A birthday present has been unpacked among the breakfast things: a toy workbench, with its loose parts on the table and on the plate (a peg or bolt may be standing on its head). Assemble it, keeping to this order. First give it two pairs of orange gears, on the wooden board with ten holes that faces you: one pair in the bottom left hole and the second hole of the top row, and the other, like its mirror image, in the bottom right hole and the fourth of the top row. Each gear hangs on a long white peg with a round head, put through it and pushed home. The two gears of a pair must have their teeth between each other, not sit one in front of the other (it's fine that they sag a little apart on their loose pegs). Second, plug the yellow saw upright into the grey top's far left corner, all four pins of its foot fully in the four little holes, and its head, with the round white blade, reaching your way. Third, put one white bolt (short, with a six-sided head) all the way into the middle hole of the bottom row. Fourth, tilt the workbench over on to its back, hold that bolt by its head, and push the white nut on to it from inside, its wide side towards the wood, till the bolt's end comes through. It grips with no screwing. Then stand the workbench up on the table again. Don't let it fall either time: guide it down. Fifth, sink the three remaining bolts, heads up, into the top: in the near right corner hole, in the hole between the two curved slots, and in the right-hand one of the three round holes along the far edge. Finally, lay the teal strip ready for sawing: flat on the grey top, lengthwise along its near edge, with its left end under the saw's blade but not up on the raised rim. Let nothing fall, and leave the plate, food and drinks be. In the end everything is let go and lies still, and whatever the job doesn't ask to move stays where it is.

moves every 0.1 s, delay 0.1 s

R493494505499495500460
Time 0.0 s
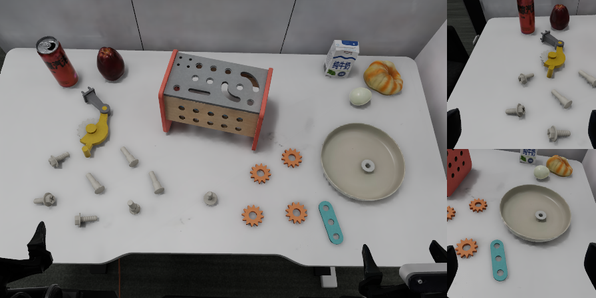C566 R572652272502551586599487505100 L412652281486552584599509511100

R486489511499489500460
R476480519499482500460
R470473525499478501470
R467472527500477501483
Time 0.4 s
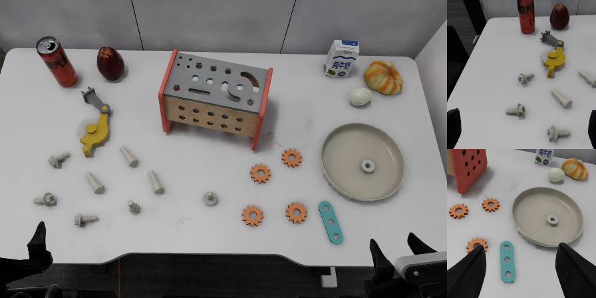C566 R566648276488554583597488521042 L412652281486552584599509511100

R466473527500478502495
R473479521501484501500
R472480521501485502500
R469481523500484502500
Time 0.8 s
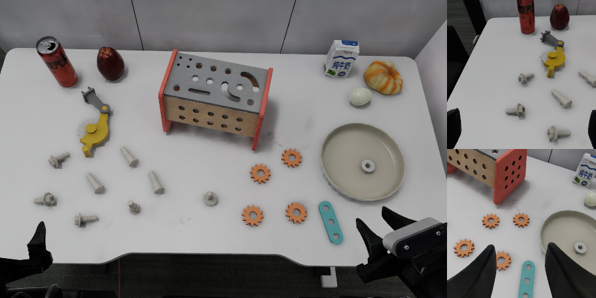C566 R557642283470555578590490542037 L412652281486552584599509511100

R469482523500484502500
R467483523500484502500
R464484524501485503500
R462485525500485503500
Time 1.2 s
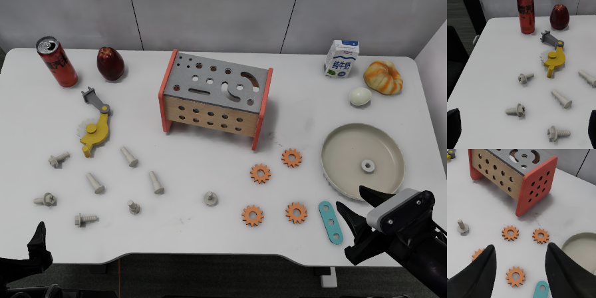C566 R547638290456556570581492558037 L412652281486552584599509511100

R460487525500485503500
R459489524500486503500
R458491523500486503500
R470493517501491502500
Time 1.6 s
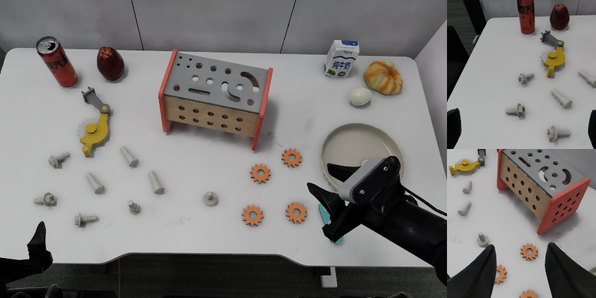C566 R535636297444556560571496570037 L412652281486552584599509511100

R470495516501491502500
R466497517500491502500
R459499519500489502500
R469498515500492502500
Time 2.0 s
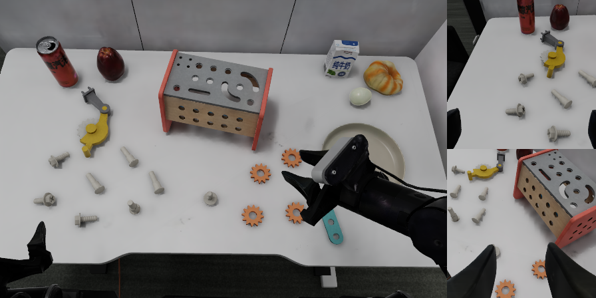C566 R525636302437556553563497578037 L412652281486552584599509511100

R468501513500493502500
R464504513500493502500
R458505515500492502500
R469503512500494502500
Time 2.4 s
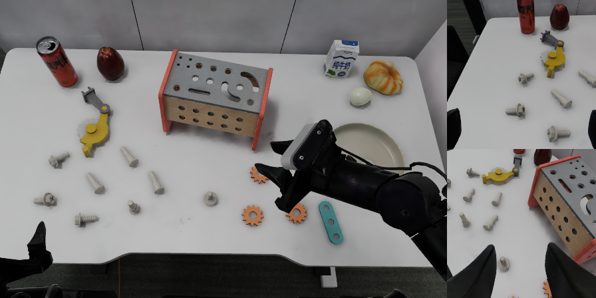C566 R514639306432557546555499583037 L412652281486552584599509511100

R469505511500494501500
R466507509500494501500
R459511510500493501500
R470508508500495501500
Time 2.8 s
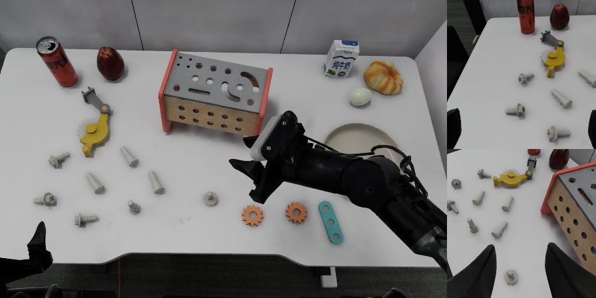C566 R504643309429558540549501587037 L412652281486552584599509511100

R470510507500496501500
R467512506500495501500
R461516506500494500500
R470512505500496500500
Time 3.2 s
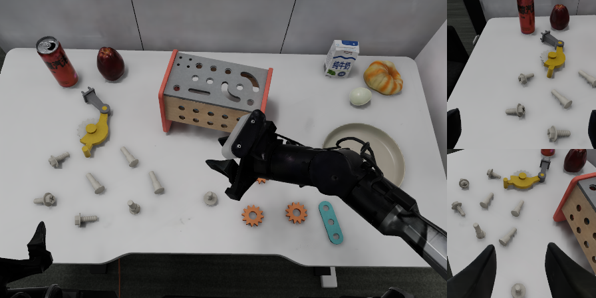C566 R494648310427559534543502590037 L412652281486552584599509511100

R471513503500496500500
R469516502500496500500
R463521501500495499500
R472515501500497500500
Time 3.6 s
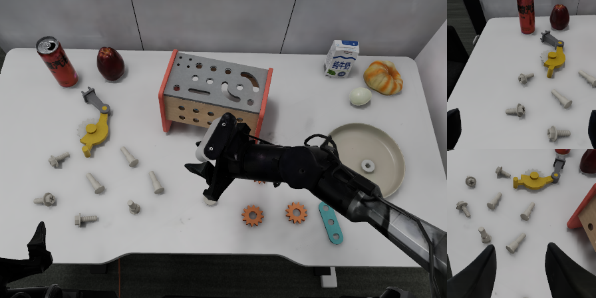C566 R484654311426560529539502592037 L412652281486552584599509511100

R473517500500497499500
R471519499500497499500
R467524498500496499500
R475518498
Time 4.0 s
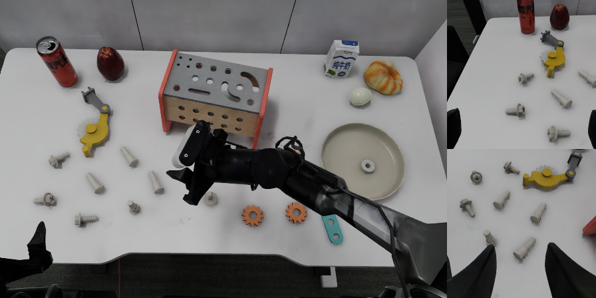C566 R475662310426562526535503594037 L412652281486552584599509511100

R476519497501498499500
R474522496501497498500
R470527494501497498500
R477520495501497498500
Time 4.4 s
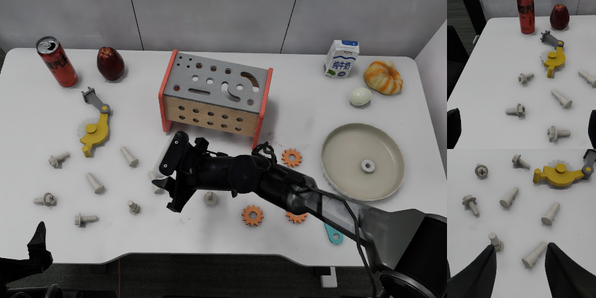C566 R468670308427565523531502595037 L412652281486552584599509511100

R479521494501498498500
R478522493501498498500
R477526493501497498500
R480523493501497498500
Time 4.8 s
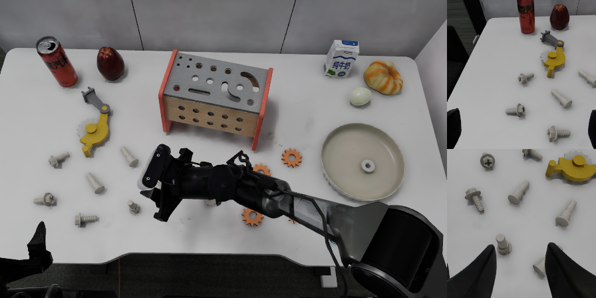C566 R461679305429567520528501596037 L412652281486552584599509511100

R484518495
R487514496501499499500
R489511496
R490509497501499499500
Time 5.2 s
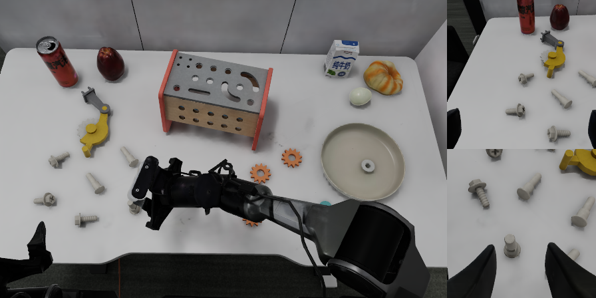C566 R458685303430569519526500597037 L412652281486552584599509511100

R491507498
R492506499
R493506499
R493506499501499500500
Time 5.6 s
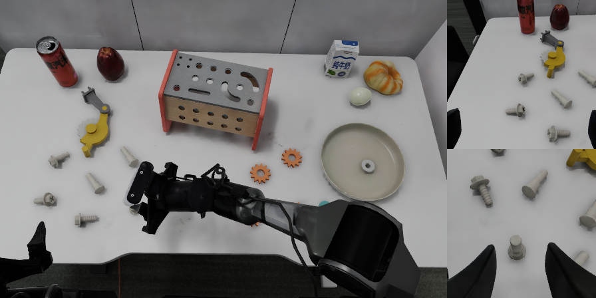C566 R456688302431570518525500597037 L412652281486552584599509511100

R493506499
R494503500
R496501501
R496499501
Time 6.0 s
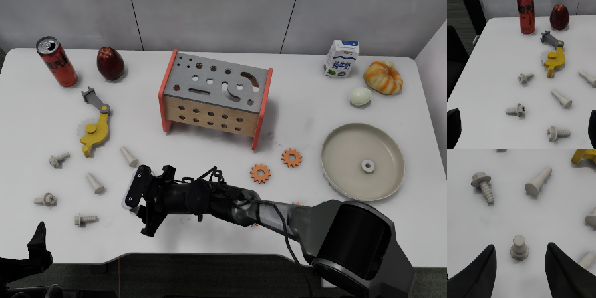C566 R455690301431570518524499597037 L412652281486552584599509511100

R497498501
R497498501
R497499501
R498499501
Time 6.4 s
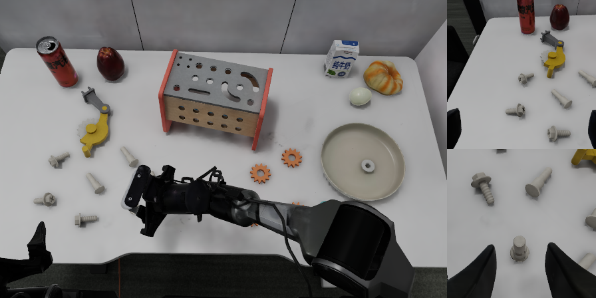C566 R455689301430570518524499597037 L412652281486552584599509511100

hold
hold
hold
R495509501499500498500
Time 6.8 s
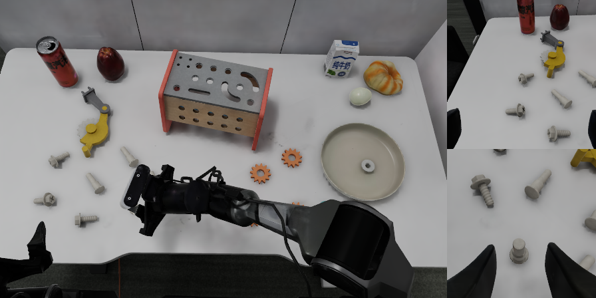C566 R454689301430569518524499597037 L412652281486552584599509511100

R491517501
R490521501499500497500
R494516500
R495512501499499498500
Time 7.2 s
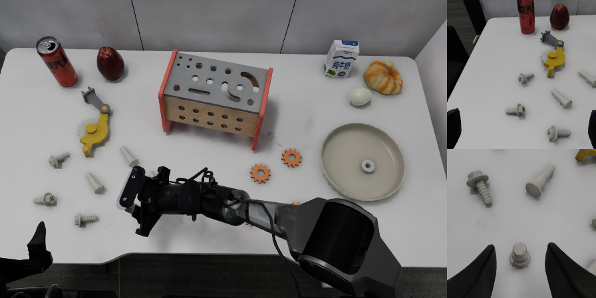C566 R451695302432571517524500597037 L412652281486552584599509511100

R495510502
R495510501
R497510500
R498507499
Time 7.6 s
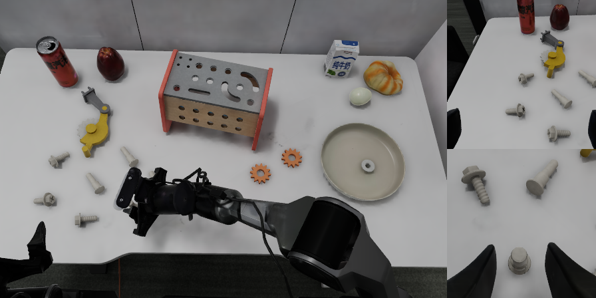C566 R450698302433572517524500597037 L412652281486552584599509511100

R498506500
R498506500499500499500
R497507501
R498506500
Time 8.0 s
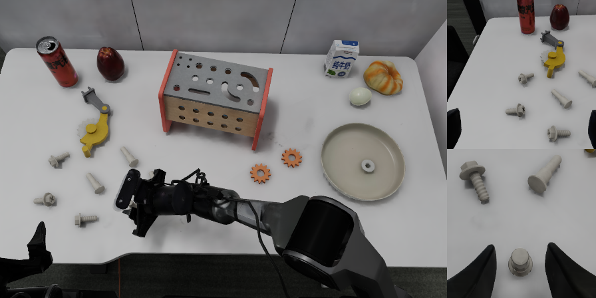C566 R449700303433572516524500597037 L412652281486552584599509511100

R499504499
R500502499
hold
hold
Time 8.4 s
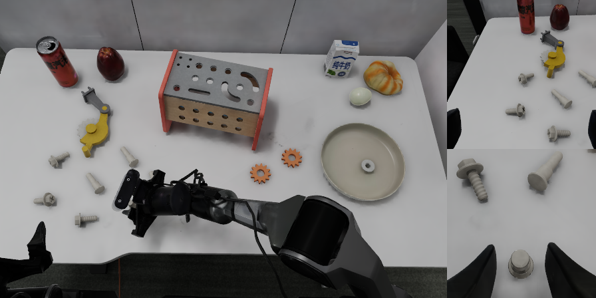C566 R449701302433573516524501597037 L412652281486552584599509511100

R500500500500499499463
R500500500500499499463
R500500499500499500479
R501501498500499500489
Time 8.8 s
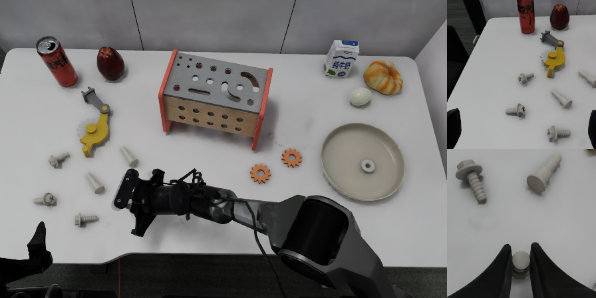C566 R448701303433573516524500597012 L412652281486552584599509511100

R501501498499499500489
R502502499499500499489
R502502499
R502501500
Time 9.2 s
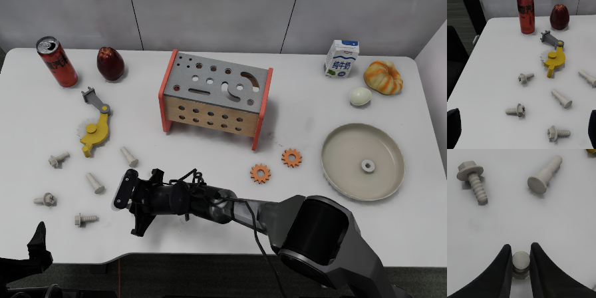C566 R448701303433573516523500597012 L412652281486552584599509511100

R501501500
hold
hold
R506486500500501502490 L506504512499505500460
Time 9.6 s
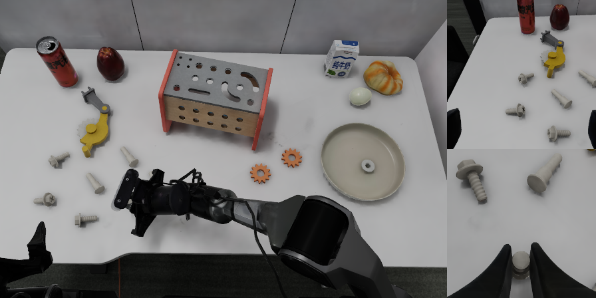C566 R449701303433573516523500597012 L412652281486552584599509511100

R511472499500501504490 L512508523499509499460
R510470499500501504490 L512508524499510499460
R508468509496503505490 L517509529500512498476
R507470517491504506490 L521509532501513497488
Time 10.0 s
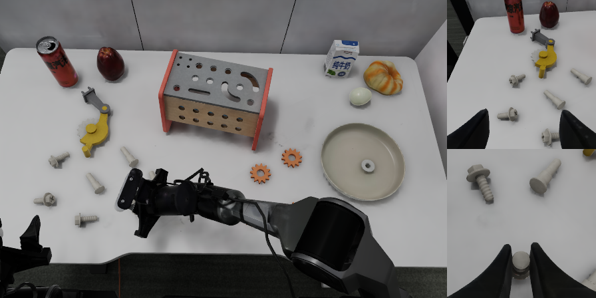C566 R451694302432571516524501597012 L416655287494554584600509502045

R509471521488505506490 L525511536502514497500
R508472524488506506490 L529510536503515496500
R508475525487506506490 L531509535504515496500
R508478524486506506490 L532508534505515495500
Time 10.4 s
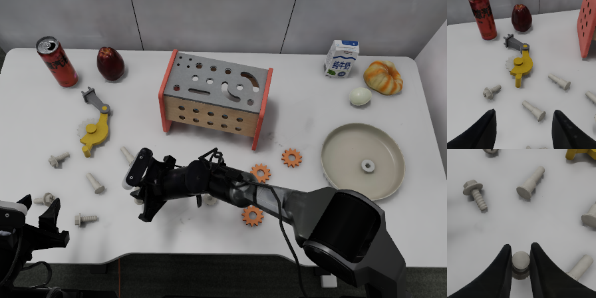C566 R455688308429570510529516594012 L425659298509554584599505486042

R510481524486506505490 L534507532506514495500
R510483524486507504490 L535505531508513494500
R511486523485507503490 L536504530508512493500
R512488524484507502490 L537503529510510492500
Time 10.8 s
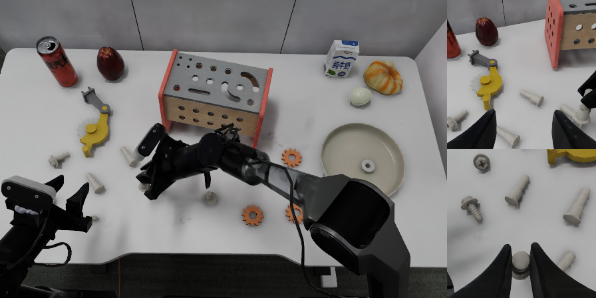C566 R458683315426568504535532588012 L436663307526549584595502469042

R514490524484507502490 L537502529511509492500
R513491522486506502490 L533501525511507492500
R513488524485507502490 L533501524512506493500
R513484526482507503490 L534502524514505493500
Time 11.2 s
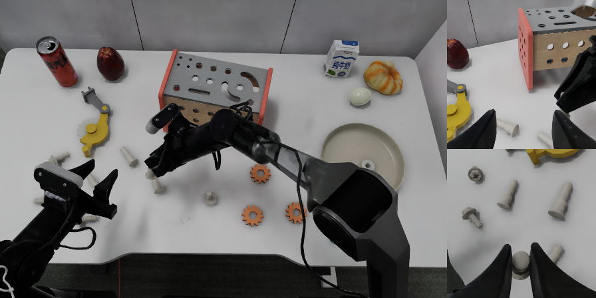C566 R463680322425566498540547578012 L448664314538538584591499459042

R510487520486506502490 L524501517511503495500
R506480518487505503490 L517501512511501497500
R502475516489504504490 L513503508509501498500
R500471515488503505490 L512504507508501499500
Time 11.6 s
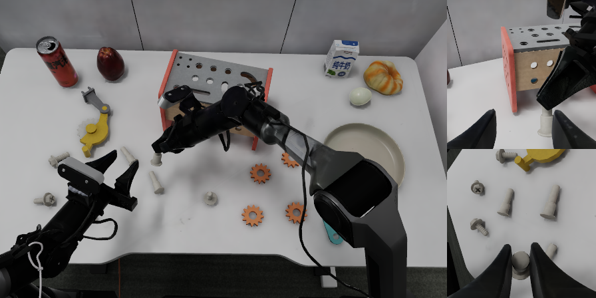C566 R465675329423563493543561567012 L456666319542528586590499456042

R501478511492503504490 L508503505505500499500
R499481507495501504490 L504500503503500499500
R497483504497500504490
R495482504497500504490
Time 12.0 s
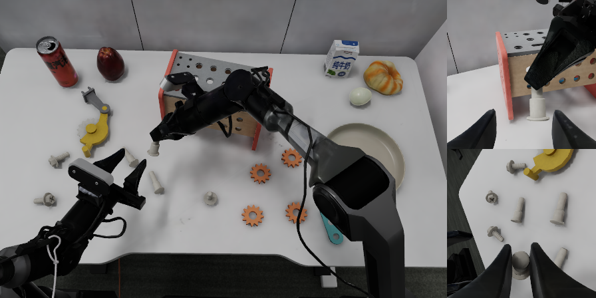C566 R465669331421560490542567561012 L458667320543525587589501455042

R496482504497501504490
R496484504498501504490
R497485503498501504490
R496486503498500504490
